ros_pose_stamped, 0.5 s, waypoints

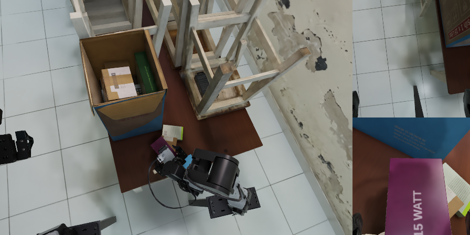R 251 -83 131, 74 24 -63, 48 -84 24, 97. L 274 353 504, 46 1 -89, 1 -100 0, 98. Camera 61 13 1082, 35 -17 -92, -19 -97 11
right_pose: {position: {x: 0.2507, y: -0.0829, z: 0.1306}, orientation: {x: -0.859, y: -0.281, z: -0.429, w: 0.002}}
right_gripper: {position: 0.0969}
left_pose: {position: {x: 0.2737, y: 0.3532, z: 0.5042}, orientation: {x: -0.972, y: -0.004, z: -0.234, w: 0.002}}
left_gripper: {position: 0.0981}

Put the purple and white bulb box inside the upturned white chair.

right_pose: {position: {x: 0.2613, y: -0.0907, z: 0.0907}, orientation: {x: -0.859, y: -0.283, z: -0.427, w: 0.001}}
right_gripper: {position: 0.0982}
left_pose: {position: {x: 0.2737, y: 0.3532, z: 0.5043}, orientation: {x: -0.972, y: -0.004, z: -0.235, w: 0.002}}
left_gripper: {position: 0.0982}
